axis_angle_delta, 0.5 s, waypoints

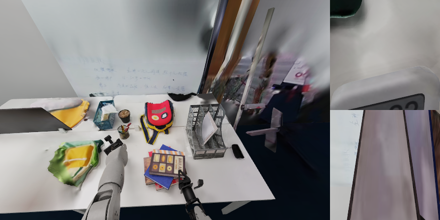R 458 -29 120, 94 33 0, 0 0 -100, 35. L 692 483 27, 48 57 -66, 77 -64 0, 88. Base. Camera 159 59 913, 74 0 -67, 0 -100 0

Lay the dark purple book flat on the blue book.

right position: -0.3 -0.3 -0.4; rotation: -0.74 0.64 0.21 1.1; gripper: 0.0
left position: -0.2 0.0 -0.2; rotation: 0.23 0.95 -0.22 0.9; gripper: 9.0
base: 0.0 0.0 0.0
